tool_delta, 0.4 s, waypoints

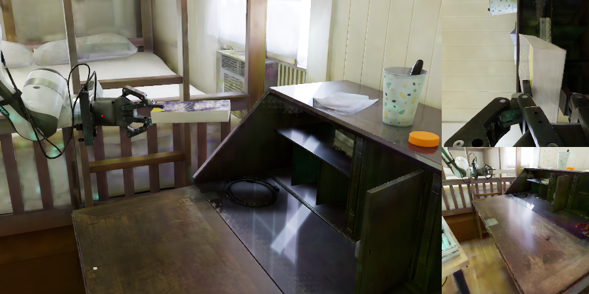R -158 321 1104, 99 -3 -10, 2 100 -1, 32. Camera 543, 0 35 94, 100 0 0

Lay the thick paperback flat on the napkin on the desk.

R481405635496465500468
